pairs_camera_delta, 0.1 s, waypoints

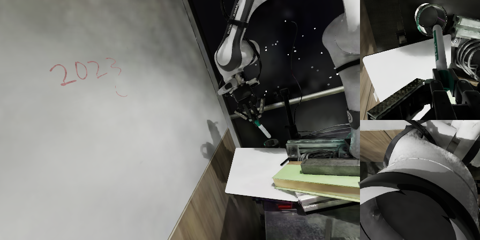R 324 10 731, 43 90 -8, 70 -38 -60, 16. Camera 451, -39 -90 -19

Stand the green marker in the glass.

position x=-3 y=+0 z=+4 rotation rx=-1.1 ry=+0.1 rz=-0.5 grip=-15
